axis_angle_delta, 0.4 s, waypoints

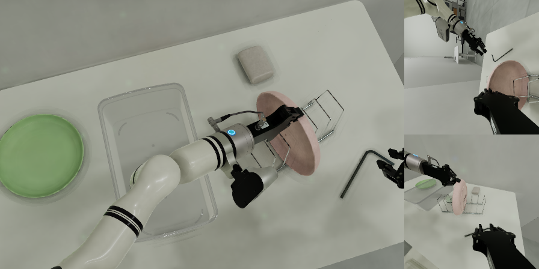R 256 -418 127, 64 26 -72, 38 -93 0, 29. L 386 -257 195, 21 -90 -38, -9 37 -92, 5. Camera 116 27 1022, 33 -12 -94, -33 -94 0

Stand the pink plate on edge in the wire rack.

right position: 0.0 0.1 -0.1; gripper: 3.0
left position: 0.1 -0.2 0.0; rotation: 0.64 -0.73 -0.24 0.3; gripper: 0.0
